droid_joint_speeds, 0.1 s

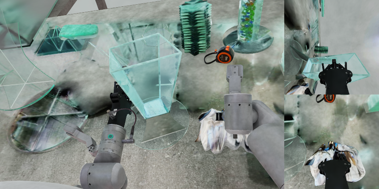R joints 22 44 -35 -98 85 46 -47, 514 -262 33, 59 0 -81, 1 -100 0, 36. L joints 1 6 49 -110 -88 -50 11, 462 33 225, 100 2 5, -6 14 99, 0. Camera 0 -204 704, 65 27 -71, 18 -96 -20

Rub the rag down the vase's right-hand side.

[-0.01, 0.00, 0.02, -0.03, 0.01, -0.02, -0.02, 1.00, 0.00, 0.00, 0.00, 0.00, 0.00, 0.00, 0.00, 1.00]
